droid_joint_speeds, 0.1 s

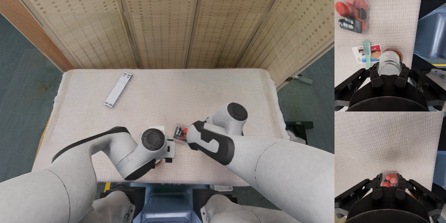R joints 4 -10 9 -166 26 158 47, 345 -171 104, 3 16 -99, -97 23 1, 45. L joints -40 -18 2 -171 11 149 -1, 238 75 108, 0 11 -99, -100 3 0, 62. Camera 132 -14 878, 40 3 -92, 3 -100 -2

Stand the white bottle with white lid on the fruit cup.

[0.00, 0.00, 0.00, 0.00, 0.00, 0.00, 0.00, 0.47, 0.04, 0.16, -0.01, 0.00, 0.04, 0.16, -0.02, 0.59]
